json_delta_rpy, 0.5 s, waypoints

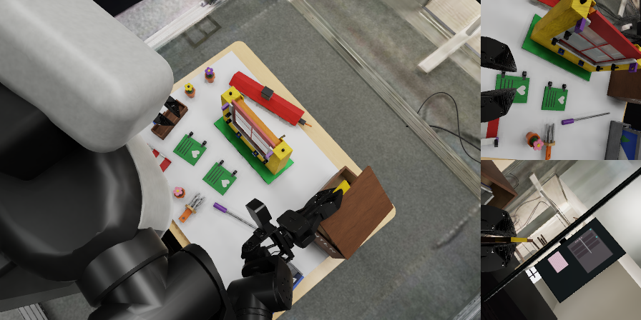R 391 -270 262, 100 2 -9, 8 -62 78, 7. L 199 169 173, 24 -59 -77, -93 -37 0, 22. Camera 117 -236 1142, 15 19 -97, 78 -62 0

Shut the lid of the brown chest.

{"right": {"position": {"x": -3.5, "y": 30.2, "z": -57.7}, "rotation": {"roll": -20.1, "pitch": -2.5, "yaw": 0.1}, "grip": 0.00}, "left": {"position": {"x": 0.0, "y": 0.1, "z": -0.1}, "grip": 0.23}}
